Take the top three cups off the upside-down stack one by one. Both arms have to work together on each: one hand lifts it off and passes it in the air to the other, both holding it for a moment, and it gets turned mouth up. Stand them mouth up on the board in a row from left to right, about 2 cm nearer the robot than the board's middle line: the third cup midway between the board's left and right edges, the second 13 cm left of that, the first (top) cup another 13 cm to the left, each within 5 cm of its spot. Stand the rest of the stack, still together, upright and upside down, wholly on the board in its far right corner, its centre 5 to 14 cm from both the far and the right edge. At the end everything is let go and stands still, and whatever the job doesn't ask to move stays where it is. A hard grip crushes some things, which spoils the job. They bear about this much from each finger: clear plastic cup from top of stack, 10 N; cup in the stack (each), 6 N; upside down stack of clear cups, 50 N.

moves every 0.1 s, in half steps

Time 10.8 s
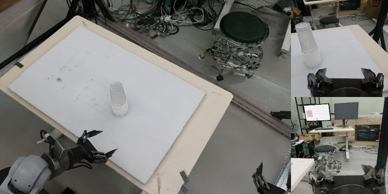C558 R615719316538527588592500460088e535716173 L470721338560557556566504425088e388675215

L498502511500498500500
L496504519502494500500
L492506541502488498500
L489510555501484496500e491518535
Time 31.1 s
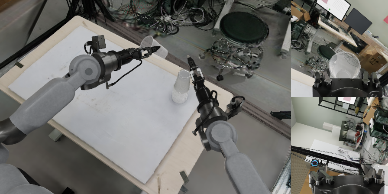C558 R542686402476503597537593506087e591686242 L509684418571534561568444452065e391671308

R496500499506496435500 L432530519495492515500
R500498498505498456500 L436534516495492513500
R499498496505498476500 L436532516495492513500
R500506492502498481500 L434530518495492513500
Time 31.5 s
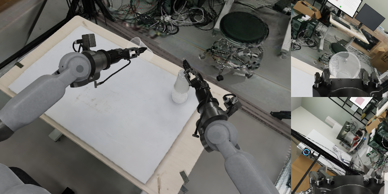C558 R543686401475507597562578510087e596679244 L496690421564543564575450458065e386663307

R502504491502498483500 L434528518495492513500e476452495
R501500494502498483500 L432528519494492511500e479450496
R499506494502498483500 L432530519495492513500
R499504494502498483500 L434532516495492513500
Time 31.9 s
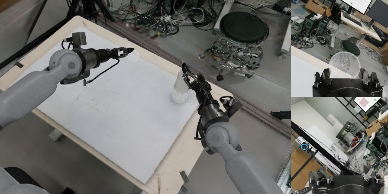C558 R543687400475509596571569512087e598677243 L483696425557550565582455464065e382654306

R501506494502500483500 L434528518495492513500
R501506494502500483500 L434530518495492513500
R500506492502498483500 L434528518494492511500
R503506493502498483500 L434528516494492511500e492462502
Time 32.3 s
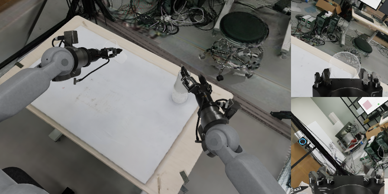C558 R543689398476510596579560514087e600675243 L470701429548557566587461470065e380649306

R501506496501498484500 L434528518495492513500e495464503
R499508494501498485500 L434530516495492513500
R501506494503498485500 L434528516495490513500
R501510494502498483500 L432528519495490513500
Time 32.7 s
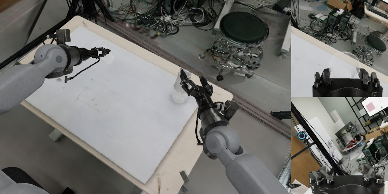C558 R543690397476512596585550515087e601673242 L457706432538563567592469477065e380644306

R501508496502498483500 L436530516494492511500
R501508496503498485500 L434526518494492511500
R501508496503498485500 L434528518495492513500
R501510496501498484500 L435526520496492511500
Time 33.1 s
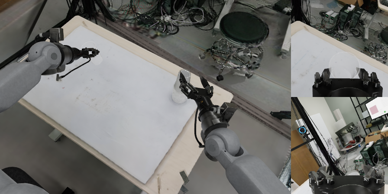C558 R543692396476513596590540517087e602671242 L444712436529569567596477483065e380645307

R501510496501498484500 L436528518494492511500
R501508496503498485500 L436526518494492511500
R501510496503498485500 L439524519496492511500e506502509
R501512496501498485500 L436526518494492511500e508500510
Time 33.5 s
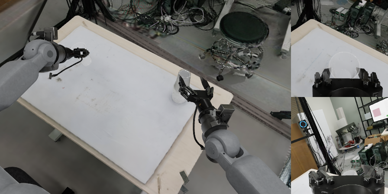C558 R544695395476515596594529519087e603670243 L431717439519573565598485488065e381647308

R502510498501498485500 L434526518495492513500
R502512498503498485500e500504498 L437524520496490511500
R502512498503498485500e500504498 L438528517494490511500
R503518497501498485500 L436526518494492511500
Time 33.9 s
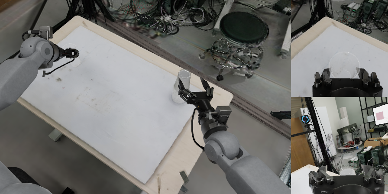C558 R543697395475516596596518522087e603669243 L417723443508577563600494495065e384651310

R503518497501498485500 L436524518496492511500e514504515
R506514499501498485500 L438528517496492509500e514500517
R504514499501498485500 L442530517496494509500
R504508501500500492500 L465520510497496505500
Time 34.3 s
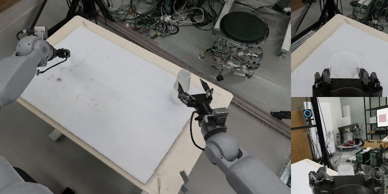C558 R543699394475517595597509523087e604668243 L406728446500579562600501499065e387652313

R504518499501500494500 L479524509498496502500
R502526500502500491500 L482530512
R500532498500500492500 L483534508e511500514
R497524497 L485520505e506488511
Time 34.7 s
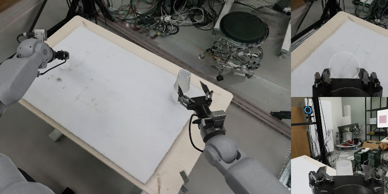C558 R544704394476518595597504524087e603669243 L403733448499579561600501500065e389654315

R500518500501498496500 L484514503
R500518500 L493516504
R500520500499500496500 L497518503
R496516499 L498516502
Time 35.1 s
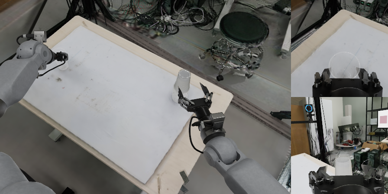C558 R544706394476518595597501524087e603669243 L401736449498579561600502500065e390654316

R496512499e493514497 L497512503
R498512500500500498500e493514497 L497510503e504490509
R498514500 L498510502e504486509
R498512500502500498500 L496510501
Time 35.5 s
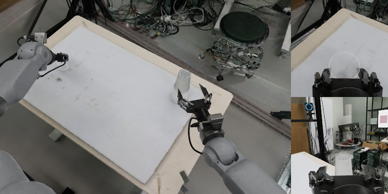C558 R544708393476518595597500524087e602671243 L401738450498579561600502500065e391653317

R498510500 L498506498
R498506500 L500506498
L502506498
L502504498
L502504498
L502504498
L502504498
L502504498
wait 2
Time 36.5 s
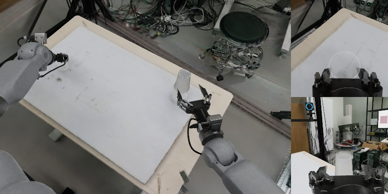C558 R544709393476518595597499524087e602672243 L401739450498579561600502501065e391653317

hold
hold
hold
hold
R497502507 L500500500500500500523
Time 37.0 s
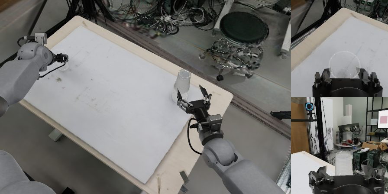C558 R544710394476518595597499524087e601672244 L401739449498579561600502501068e391653317

R495504515 L500500500500500500523
R493506532 L500488492500500500516
R493510544 L501478484
R494508548 L498456474
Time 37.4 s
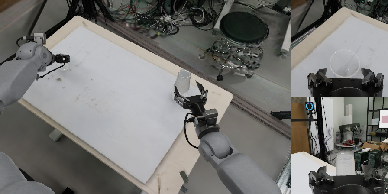C558 R541711400476518595597499525087e597673249 L401737446498579561600502501087e388650315

R498508547498500498500 L500442463
R501504535 L502452471
R502500530 L516462470502504500500
R499504531 L531462463503506495500
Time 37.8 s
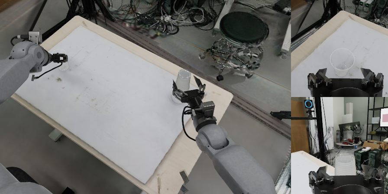C558 R540713407476519595597499525087e592673254 L402727440500579562600500500087e382641310

R497500525502500500462e481508514 L544470466504508491500
R503498516502500500462e487508507 L559490469504508489500
R505504505498500500474 L567502471503510487500
R500502500498500500492 L568500473505512487500
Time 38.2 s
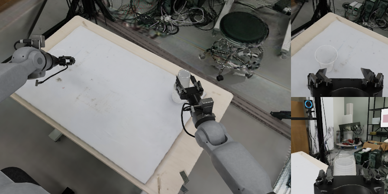C558 R540713410476519595597499525051e589674256 L414725434511576564599491494087e379633307

L564498474505510487500
L566500474505510487500
L568500475505510487500
L568502473503510487500
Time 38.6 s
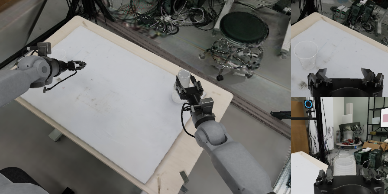C558 R540713410476519595597499525051e590674256 L428725429523572566597481487087e378630305

R500490500 L568500473505510487500
R500480500 L566498474505510487500
R502450502 L562500474503510487500
R502430502 L557498480505508487500
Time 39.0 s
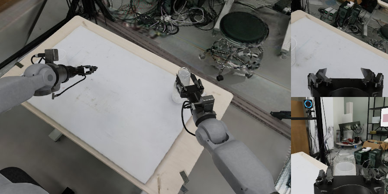C558 R540707410476520595597499525051e591672256 L441724424534566567594472480087e378629305

R501434504 L542500485504506491500
R498438500 L539500483503506493500
R500434500e513488495 L544494484504506491500
R500420502e513486495 L547494482504506489500
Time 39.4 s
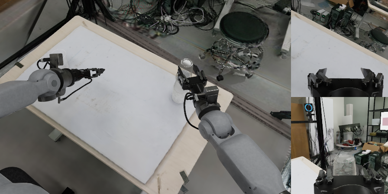C558 R540694410476520595597499525051e594668255 L450724421541562567591467475087e378629305

R500432500 L553484480504508489500
R500446500 L561472479505510487500
R502462500 L552470483504508489500
R500480500498504527500 L548468484504506491500
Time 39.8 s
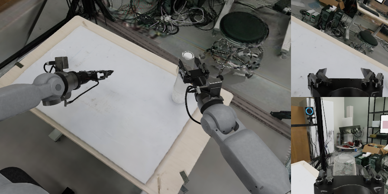C558 R540685410475519595597503524051e596666255 L460720417549557566587461470087e378629305

R502494502496510556500 L554456484506506489500
R500506500494510559500 L556454484505508487500
R500506500491508561500 L556452484507508486500
R502498502492510569500 L558452483508508488500
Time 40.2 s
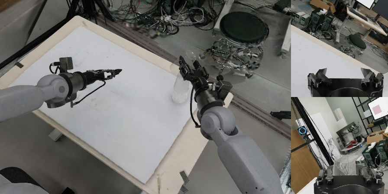C558 R540685410475512596587547517051e592676252 L471713412557551565582455464087e378628305

R504500501493510563500 L558456483506508489500
R500506500492506565500 L556452486505508487500
R504500501493506571500 L560452483505508487500
R504504501492506565500 L556454484508508488500
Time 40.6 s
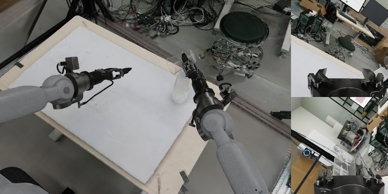C558 R540686410475506597554584509051e584686249 L482705409564544563576450458087e378628305

R504504499492506565500 L557454481507508486500
R502502500490504570500 L559452481505508487500
R502506502491504563500 L558454483505508487500
R504504501492502565500e474524493 L558452483507508486500
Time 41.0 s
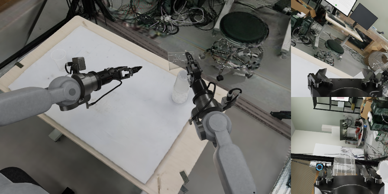C558 R539686410475499597507600502051e576695247 L493697405571536561569445453087e378631306

R504504499491502572500e476520493 L559452481505508487500
R509506502491502563500 L557452481506508489500
R500504502492500559500 L556452484508508488500
R504504501492500559500 L558452483507508486500
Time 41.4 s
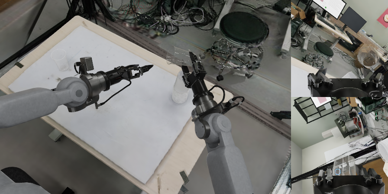C558 R538686410477494597460592497051e570699246 L505690401577528558561441448087e379634307

R504506499493498555500e476514495 L555452482505508487500
R504508499496500529500e498502498 L548456486506506489500
R504508501 L539462490506504490500
R502504502 L533470491505504493500
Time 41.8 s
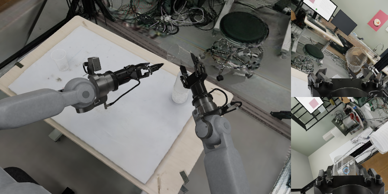C558 R538687410478492597444583494051e568700245 L513683397581521555555438444087e381639309

L525474493503504493500e502526502
L522476495503504495500e502524500
L514486497
L512488497502500498500
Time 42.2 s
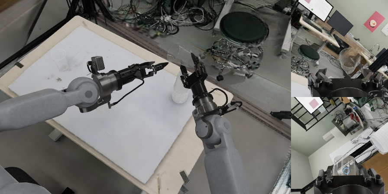C558 R538687410478492597444583494051e568700246 L517681396582519554552437442087e381642309

L512486497503502495500
L512482497
L509484502
L509484502
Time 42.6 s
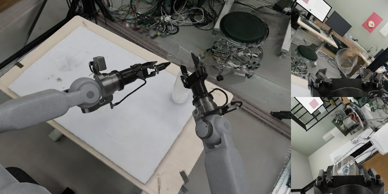C558 R538687410478492597444583494051e568700246 L519679395583517554551437441087e382643309

L510486498503502497500
L506488499
L500490502
L499492504
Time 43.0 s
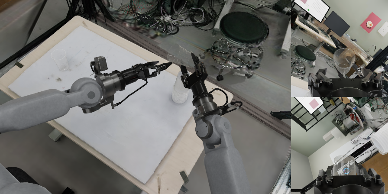C558 R539687410478492597444583494051e568700246 L520678395583516553550437440087e382644310

L499492504
L499492504
L499492504
L499494504
L499496504
hold
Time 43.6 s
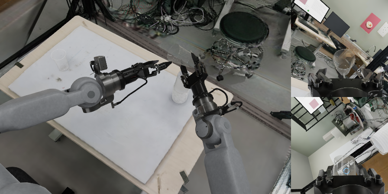C558 R539687410478492597444583494051e568700246 L520678395583515553550437440087e382644310

hold
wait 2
L507500505
L514500507
L528504516
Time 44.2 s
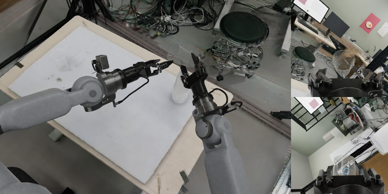C558 R539687410478492597444583494051e568700246 L522678396583515553550437440087e384647311

L540504526
L545504529
L544504532
L538508525
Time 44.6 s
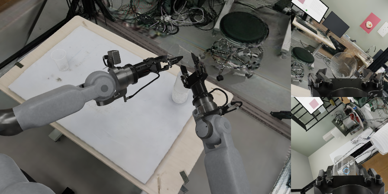C558 R539687410478492597444583494051e568700246 L531678402584515553549437440087e391658315

L531508520
L519508514498500500473
L512506508498500500473
L505506503498498500482
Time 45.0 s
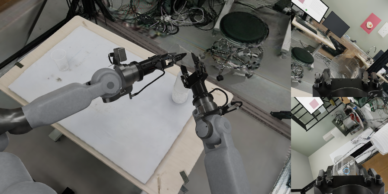C558 R539687410478492597444583494051e568700246 L535679405583515553549437440064e395662317

L502506500e503512497
L502504498
L502504498
L501504496
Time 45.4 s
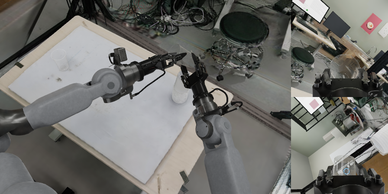C558 R539687410478492597444583494051e568700246 L535679405583515554550437441063e395663317

L501504496
L499502496
L495500497
R499500496500500500537 L493496497
R501500494500500500537e511498496 L491494498
R506502480499500496526e519502484 L487494505
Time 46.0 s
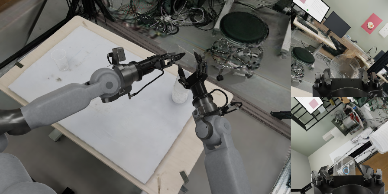C558 R539687409478492597444583494083e570700244 L534678405583515553550437441063e394662317

R510502471500500490508 L485498514499500504500
R508500463504500479500 L469504529498496509500
R506506460503502467500 L456500542498492511500
R503502475506502452500 L445508540497490515500
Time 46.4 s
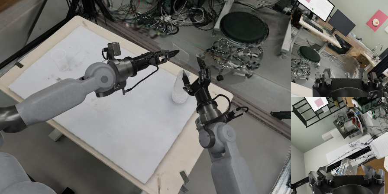C558 R541688402478495597462593496087e576699239 L527680409580522555556439444063e392659316

R494498491507500439500 L442514533495492515500
R498494500510500432500 L440520523495492515500
R500494500510498430500e558448514 L437524520497490515500
R500500500510498430500e556444514 L437532512495492515500
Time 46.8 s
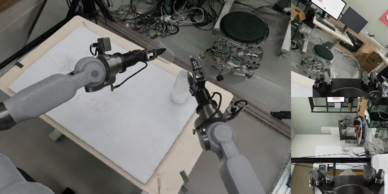C558 R542687402476500597512599503087e586691241 L515684414574532559565444449063e388652314

R500496500509498428500 L438534507496494517500
R498500498508496431500 L437534510496492517500e480478484
R500494500508496435500 L439536509495492515500e483482485
R501500496506496454500 L441532509495492515500
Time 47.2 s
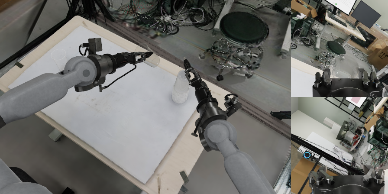C558 R542687402475506597556582509087e595681244 L502691416566543562574451455063e384647311

R500502492504498472500 L437532510496492517500
R504510489503498477500 L439530509495492515500
R502506489503498477500 L437536510493492516500
R504506491504498479500 L435538510494492518500
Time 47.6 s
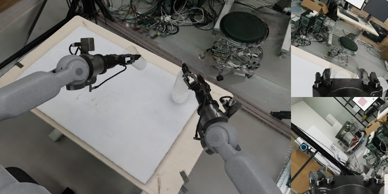C558 R543688400475509597570571511087e598677243 L490697418557552563582458461063e382642309

R500506492504498479500 L433536512496492517500
R502510491501498477500 L435534512495492515500
R502508491502498479500 L433536512493490516500
R502508491504498479500 L433536512494490518500
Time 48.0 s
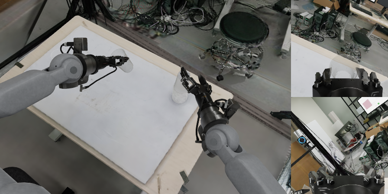C558 R543690398475511596580558514087e600675243 L477704420547561564588466467063e380638308

R502512491504496479500 L433536512496492517500
R502512491504496479500 L433534512495492515500
R505512493504498479500 L431536511496492517500
R501514494502498479500 L433534512496492517500
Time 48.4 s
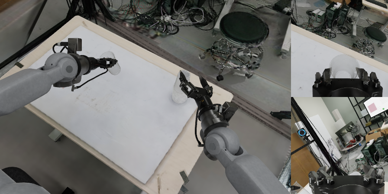C558 R543693397475513596588545517087e601672243 L464711422536567564593476473063e380636308

R503514493502498479500 L433536510493492516500
R503514493502498481500e503500495 L433534512495490515500
R503516493502498481500e501502496 L431534513496490517500
R501518494502496481500 L435536510496492517500
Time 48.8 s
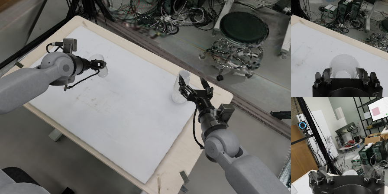C558 R543695396475515596593531519087e602671242 L451717425524573564597487479063e380637308

R501520494502496481500 L435534510495492515500
R505518497502498481500 L435536510493492516500
R507520496502498479500 L433534512493492516500
R507518496502498479500 L439534513495492513500
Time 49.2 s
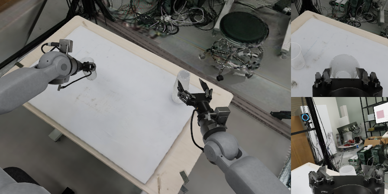C558 R543699394475517595596517522087e603670243 L438724427512578561599497485063e381639308

R506518499502498481500 L442534515497492513500
R504512499502498489500 L465524508500494508500
R504520499502500491500 L475524509
R504526499502498489500 L478530511498500502500
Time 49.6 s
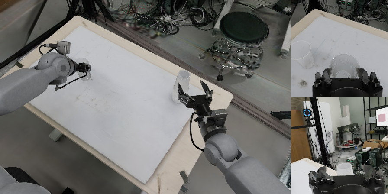C558 R544702394476518595597508523087e603669243 L431730429506579561599502487063e381642309

R502532498500498490500 L475536507
R502522498501500494500e495514497 L483522506
R498518498501500496500e493514497 L487518505
R500520500501500496500 L491520504
